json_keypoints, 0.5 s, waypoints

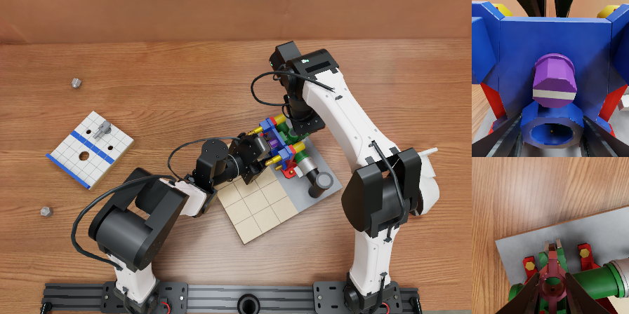R 392 -138 145, 7 -23 -97, -97 -25 -1, 21. L 342 -51 98, 46 -85 -27, -88 -48 0, 44. Camera 25 33 888, 36 0 -93, 0 -100 0
{"right": {"points": [384.3, -110.2, 261.0, 412.4, -133.0, 144.7, 372.2, -143.3, 144.4]}, "left": {"points": [286.9, 50.2, 130.6, 314.1, -66.7, 98.4, 370.3, -36.1, 98.6]}}

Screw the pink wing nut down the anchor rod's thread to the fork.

{"right": {"points": [384.4, -111.0, 250.6, 401.4, -136.8, 134.2, 382.0, -141.6, 134.1]}, "left": {"points": [286.7, 50.2, 130.7, 333.2, -56.1, 98.5, 350.8, -46.5, 98.5]}}
